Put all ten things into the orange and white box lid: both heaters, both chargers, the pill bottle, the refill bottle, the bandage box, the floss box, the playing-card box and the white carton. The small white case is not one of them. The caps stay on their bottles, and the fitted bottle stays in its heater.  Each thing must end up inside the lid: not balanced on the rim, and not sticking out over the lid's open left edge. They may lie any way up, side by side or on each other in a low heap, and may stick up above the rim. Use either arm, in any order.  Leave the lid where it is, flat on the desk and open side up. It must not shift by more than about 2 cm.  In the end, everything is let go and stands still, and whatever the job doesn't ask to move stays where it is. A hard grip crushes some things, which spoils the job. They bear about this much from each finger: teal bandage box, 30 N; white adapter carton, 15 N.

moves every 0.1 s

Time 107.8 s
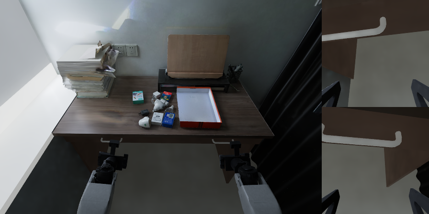C542 R590688361511561579599485498090e577656210 L441686361492562578598517497089e448655210 E500542

R500493500e500493500 L500493500e500493500 B500500501 E499501
R501487500e500486500 L500484500e499486499
R501481500e500480500 L500478500e499480499
R500478500e500478500 L500477499e499478499
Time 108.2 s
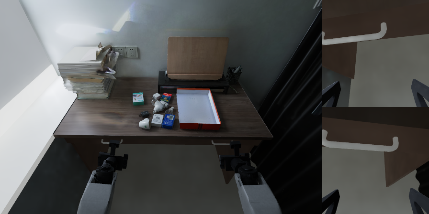C542 R591686363510561579599485498090e580654212 L443685362491562578598517498089e450654211 E500542

R499478500e500477500 L499477499e499477499
R499478500e500477500 L500478499e500477499
R500478500e500477500 L500478500e500477500
R501478500e500478500 L500477500e499477500
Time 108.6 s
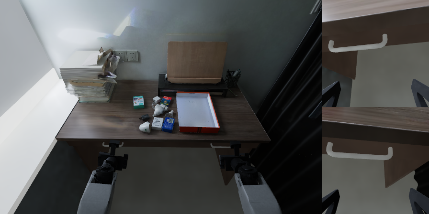C543 R590690360511561579599485498090e578659209 L442689361492562578598517497089e448659210 E500542

R501478500e500478501 L499477500e499478500
R499478500e500478500 L500477499e499478499
R500478501e500477501 L500478499e500477499
R500478501e500477501 L500478499e500477499
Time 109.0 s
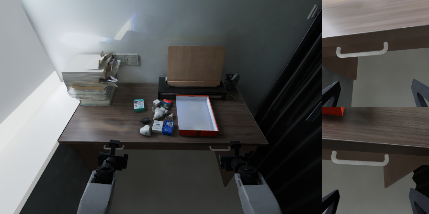C542 R591685363511561579599485498090e578653212 L442684363492562578598517497089e449653212 E500542

R500478500e500477500 L500477500e500477500
R499477500e500478500 L499477500e499478500
R499477500e500478500 L500477500e499478500
R500478500e500478500 L500478499e499477499
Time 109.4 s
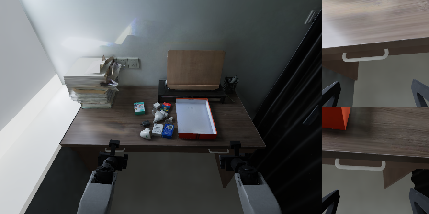C542 R593684361511561579599485498090e581652210 L444683361491562578598517497089e451652210 E500542

R500478501e500477500 L500478499e500477499
R500478500e500477500 L500478499e500477499
R500477500e500477500 L500478499e500477500
R500478500e500478500 L499478500e499478500
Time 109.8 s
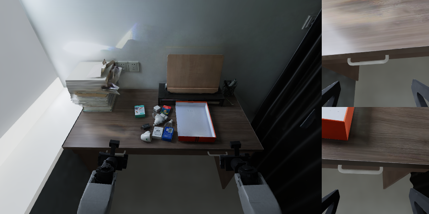C542 R593685357511561579599485497090e580654206 L445684358492562578598517497089e451653207 E500542

R500478500e500478500 L500477500e499478500
R500478500e500478501 L500477500e499478500
R500478500e500477500 L500477499e500477499
R500478500e500477500 L500478499e500477499
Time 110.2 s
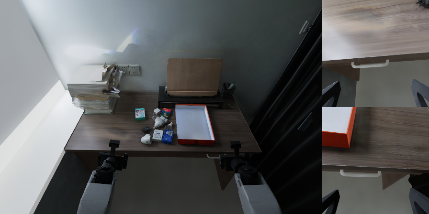C542 R588684362512561578599485497090e574653211 L439683363492562578598517496089e444652212 E500542

R500477500e500477500 L500477500e500477500
R500478500e500478500 L500477500e499477500
R500478500e500478500 L500477500e499478500
R500478500e500478500 L500478500e500478500
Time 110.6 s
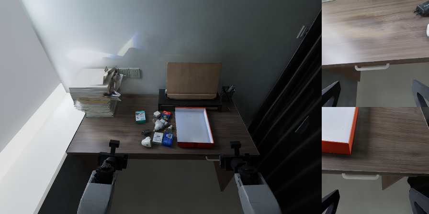C543 R593689362511561579599485498090e581657211 L445688362491562578598517497089e452657211 E500542

R500478500e500477500 L500478500e500477500
R500478500e500477500 L500478499e500477499
R500477500e500477501 L500477499e500477499
R500477500e500478501 L500477500e500478500
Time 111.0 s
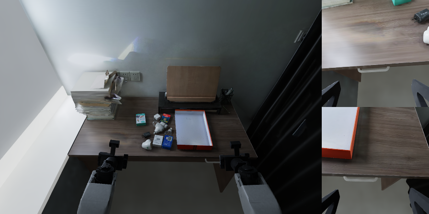C542 R589686361511561579599485498090e577654210 L441685361492562578598517497089e447654210 E500542

R500478500e500478500 L500477500e499478500
R500478501e500478501 L500478500e499477500
R500478500e500477500 L500478500e499477499
R500477500e500477500 L500477500e500477500
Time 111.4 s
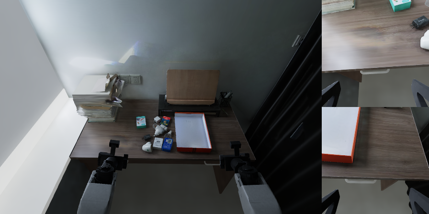C542 R592688364511561579599485498090e579657213 L443687365492562578598517497089e450656214 E500542

R500477500e500477500 L500477499e500477499
R500477500e500478500 L500477499e500478499
R500478500e500478500 L500478500e500478500
R500478500e500478500 L500478500e500478500
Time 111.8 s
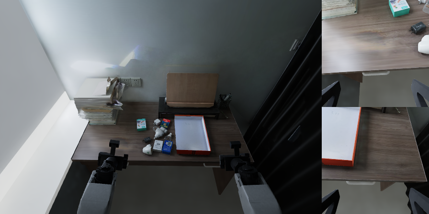C542 R588689360511561578599485497090e574657209 L439688361492562578598517496089e445657210 E500542

R500478500e500477500 L500478499e499477499
R500477501e500477500 L500477499e499477499
R500478500e500477500 L500477500e500477500
R500477500e500477500 L500477500e500477500
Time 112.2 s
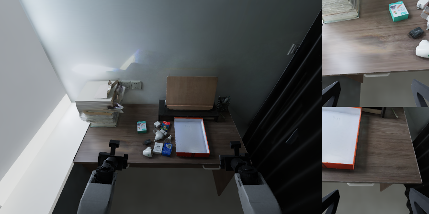C542 R591684362511561579599485498090e578652211 L442683363492562578598517497089e449652212 E500542

R500477501e500478500 L500477500e500478500
R500479500e500480500 L500479500e499480500
R500486500e500487500 L500487500e499487500
R500493501e500493500 L500493500e500493499
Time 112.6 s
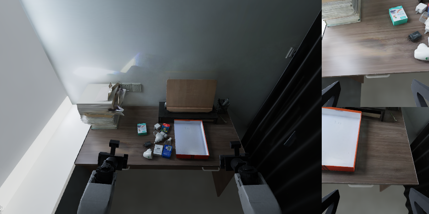C542 R587687362512561578599485497090e573656211 L438686364492562578598517496089e444655213 E500542

R500498500e500497500 L500498499e500497499
Re500498500 Le500498499
Re500499500 Le499498500
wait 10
L500498500
hold
hold
B505498500
B509497500
B514495500
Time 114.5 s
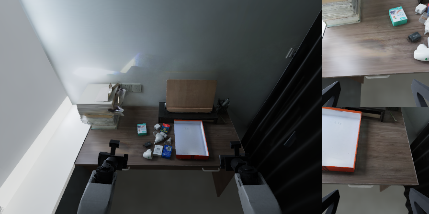C542 R587687362512561578599485497090e574656212 L439686364492562578598517496089e444655213 E500542

B517494500
B518494501
B519493501
B519493500
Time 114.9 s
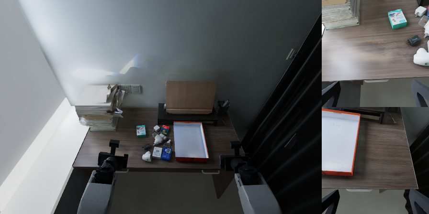C543 R587687361511561578599485497090e573656210 L438686363492562578598517496089e444655212 E500542

B519493500
B518493500
B518493500
B518494500
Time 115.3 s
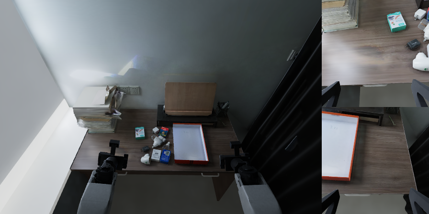C541 R590686363511561579599485498090e578655212 L442685364492562578598517497089e448654212 E500542

B518494500
B519494500
B519493500
B519493500
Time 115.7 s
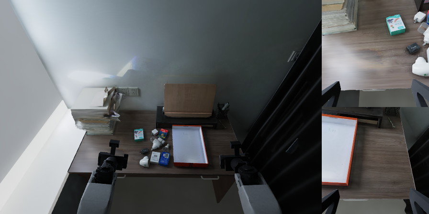C542 R589687361512561578599485497090e575656210 L441686363493562578598517496089e445656212 E500542

B518493500
B518493500
B518493500
B518493500
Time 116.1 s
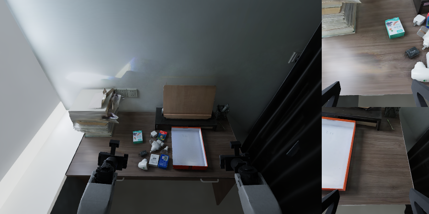C542 R590684361511561579599485498090e578652210 L441683361492562578598517497089e448652210 E500542

B519493500
B519493500
B519493500
B518493500
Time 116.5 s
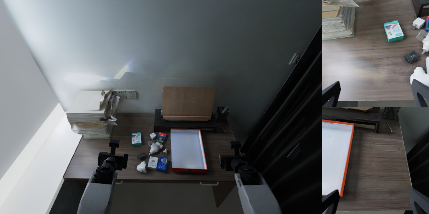C543 R594689360511561579599485498090e582658209 L446688361492562578598517497089e452657209 E500542

B518494500
B518494500
B518494501
B519493500
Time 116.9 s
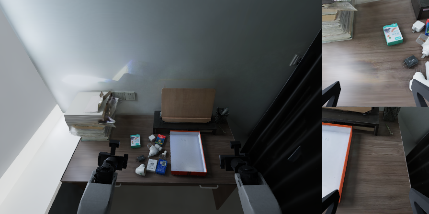C542 R592685363511561579599485498090e580653212 L443683363491562578598517497089e450653212 E500542

B519493500
B519493500
B519493500
B518493500
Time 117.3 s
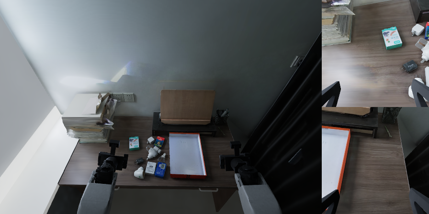C542 R594687359511561579599485498090e582655208 L446685360491562578598517497089e452655209 E500542

B518493500
B518493500
B518493500
B518493500
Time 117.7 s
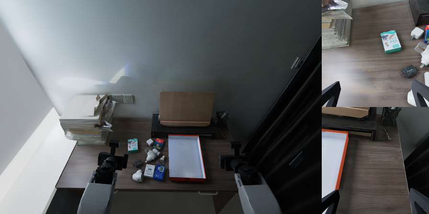C542 R589684364511561579599485498090e577653213 L441683365492562578598517497089e447652214 E500542

B518494500
B519494500
B519494500
B519493500
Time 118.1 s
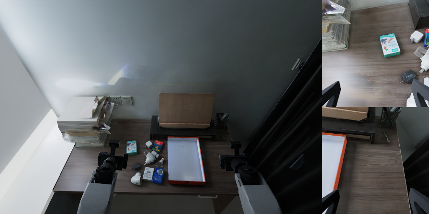C543 R589687360512561578599485497090e575656209 L440686362492562578598517496089e445655211 E500542

B519493500
B518493500
B518493500
B518493500
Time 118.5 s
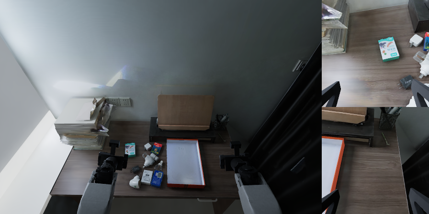C543 R590689356511561579599485498090e577657205 L441688357492562578598517497089e448657206 E500542

B518493500
B518493500
B519493500
B519493500
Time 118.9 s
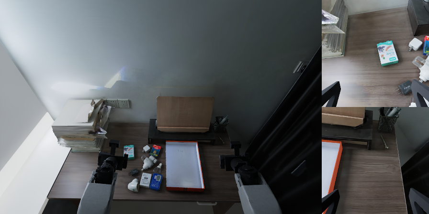C542 R593689359511561578599485497090e579657208 L444688361492562578598517496089e450657209 E500542

B519493500
B519494500
B518494500
B518494500
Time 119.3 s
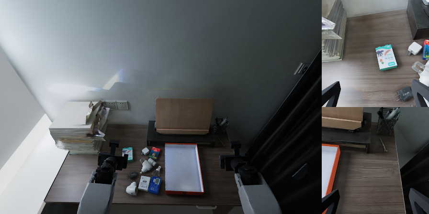C543 R590689359510561579599485499090e579657208 L442687358491562578598517498089e449657207 E500542

B518493500
B518493500
B519493500
B519493500
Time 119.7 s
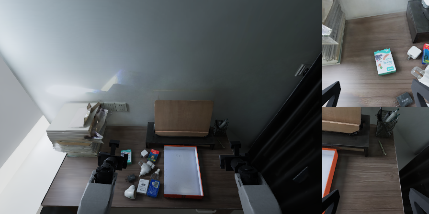C541 R590683364511561579599485498090e577652213 L441682364492562578598517497089e448651213 E500542

B519493500
B518493500
B518493500
B518493500
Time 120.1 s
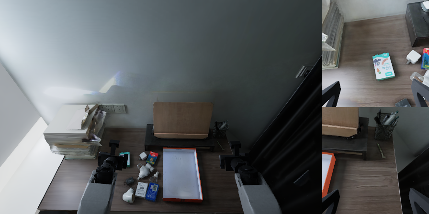C542 R589685362511561579599485498090e577653211 L441684362492562578598517497089e447653211 E500542

B518493500
B519494500
B519494500
B519494500
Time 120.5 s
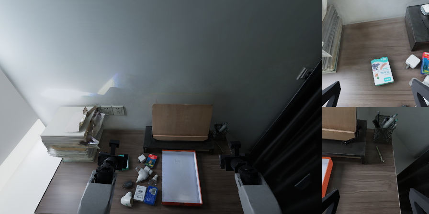C542 R590686362511561579599485497090e577655211 L442685363492562578598517497089e448654212 E500542

B519493500
B518493500
B518493500
B518493500
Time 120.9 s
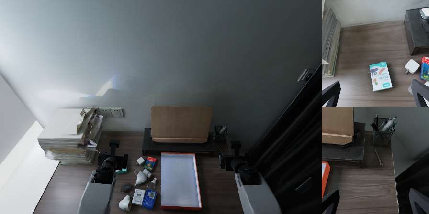C542 R589685361510561579599485499090e578653209 L440683360491562578598517498089e448653209 E500542

B518493500
B519493500
B519493500
B519493500
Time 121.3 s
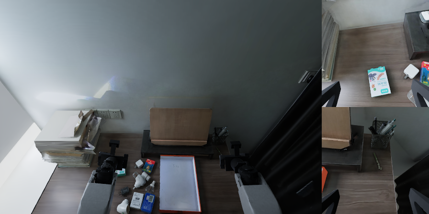C542 R590686361511561579599485498090e577655210 L441685362492562578598517497089e447654211 E500542

B518493500
B518493500
B518494500
B518494500
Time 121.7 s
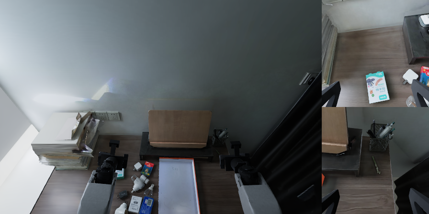C542 R591686362511561579599485498090e578655211 L442685363492562578598517497089e448654212 E500542

B519494500
B519493501
B519493500
B518493500
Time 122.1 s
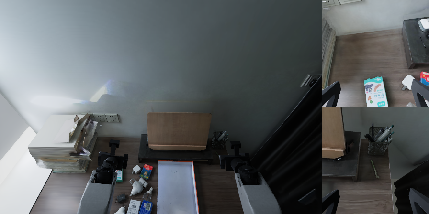C542 R590685361511561579599485498090e577653210 L441684361492562578598517497089e448653210 E500542

B518493500
B518493500
B518493500
B519493500
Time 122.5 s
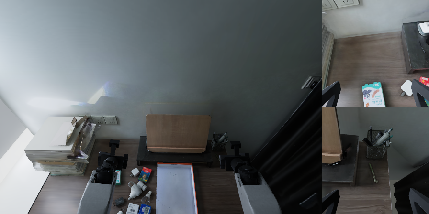C542 R590686361511561579599485498090e578654210 L442684361492562578598517497089e448654210 E500542

B519493500
B519493500
B519493500
B518494500
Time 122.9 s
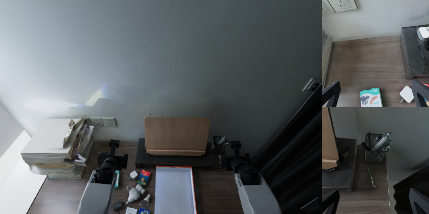C542 R584685359511561579599485498090e571653208 L436684360492562578598517497089e442653209 E500542

B518494500
B518494500
B514495500
B509496500
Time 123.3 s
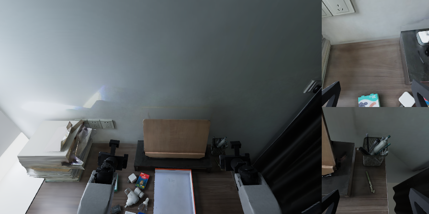C542 R594684364511561579599485498090e581653213 L445683364491562578598517497089e452652213 E500542

B505498500
hold
hold
E528634
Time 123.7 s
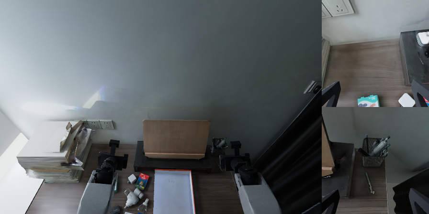C542 R591686362510561579599485499090e580654211 L443685361491562578598517498089e451654210 E501546

E528634
E516590
E501522
hold
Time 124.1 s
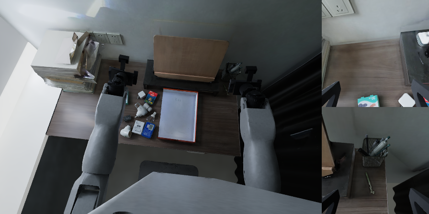C570 R601674352518561577598485488090e574643203 L453673367499562579598517488089e445643216 E505569

hold
L501503496498503500500
L502506492496507500500
L504512479491516502500
L503516468487523504500
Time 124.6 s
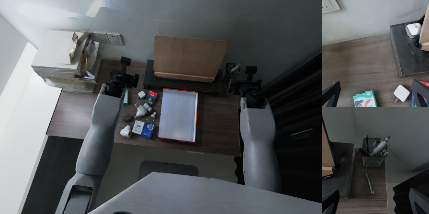C570 R601674352518561577598485488090e574643203 L457676363510567574595516473089e437641216 E505569

L503518459484530507500e418476499
L502519454482534508500e410467508
L505520448480539511500e404458517
L507523441478544514500e402450527
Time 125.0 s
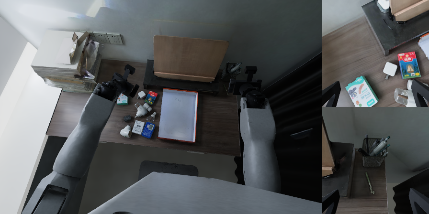C570 R601674352518561577598485488090e574643203 L460681352525577558582515445089e416635217 E505569

L506525434477548517500e403443536
L503526430476552521500e408438545
L500526426477556525500e415436552
L497529421477558528500e425437556
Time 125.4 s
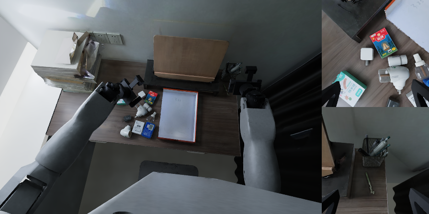C570 R601674352518561577598485488090e574643203 L467687339533588535554513417089e400625225 E505569

L494530418479559531500e438441557
L489529420482559533500e452448555
L485526429487555533500e466458548
L485522439491550531500e480469541
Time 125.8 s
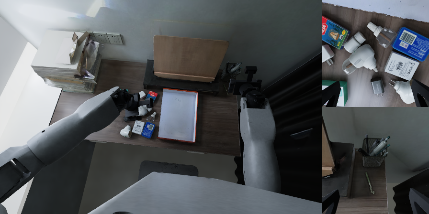C570 R601674352518561577598485488090e574643203 L469696317518598506501506400089e388615237 E505569

L488519457495538524500e491482529
L492517474498525516500e499492519
L499509497501509506500
L501503509
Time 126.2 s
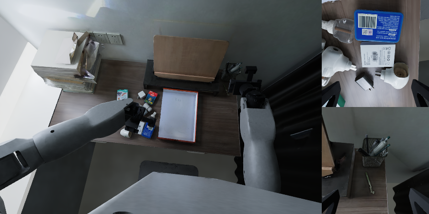C570 R601674352518561577598485488090e574643203 L467703306500600500471500404089e387612243 E505569

L500502506
hold
hold
hold
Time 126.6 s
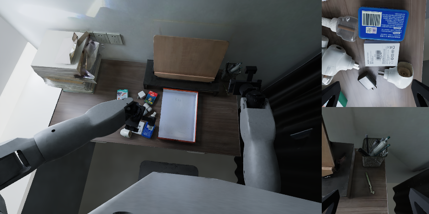C570 R601674352518561577598485488090e574643203 L467703307500600500471500404089e387612243 E505569

hold
hold
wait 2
L502509499
L504519497
